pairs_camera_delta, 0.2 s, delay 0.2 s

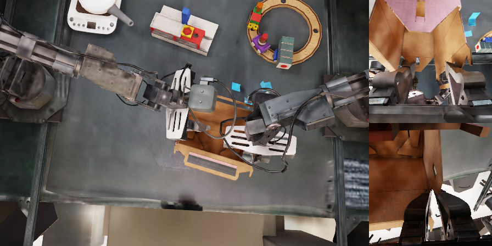R 169 86 769, 7 44 90, 97 17 -16, 1. L 56 -19 739, 71 24 66, 14 -97 20, 49. Camera 928, 1 -20 -98

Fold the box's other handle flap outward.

R: position x=+0 y=-1 z=-1 rotation rx=+0.0 ry=+0.0 rz=+0.4 grip=-1 | L: position x=+1 y=-12 z=+11 rotation rx=+0.2 ry=-0.7 rz=-1.0 grip=+1
